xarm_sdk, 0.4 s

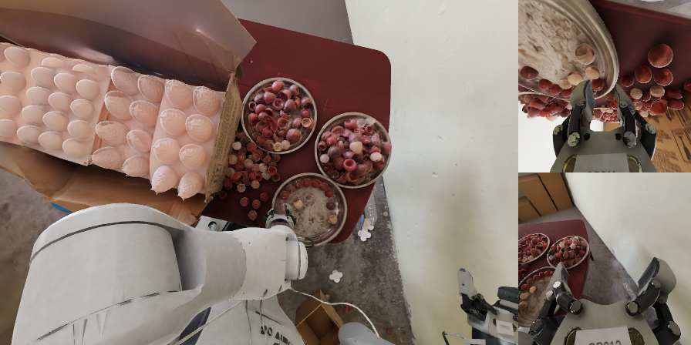R 456 -350 297, 92 25 -29, 25 -97 -2, 126. L 294 60 62, 19 2 -98, -52 85 -9, 36. Camera 389 200 704, -3 -2 -100, 53 -85 0
right.set_servo_cartesian([455.5, -350.1, 297.4, -176.6, -73.0, 11.4])
right.set_gripper_position(850)
left.set_servo_cartesian([293.6, 60.1, 61.7, -175.0, 9.9, -148.0])
left.set_gripper_position(246)

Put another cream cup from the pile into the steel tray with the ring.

left.set_servo_cartesian([307.2, 137.5, 65.5, -188.2, 14.6, -166.5])
left.set_gripper_position(244)
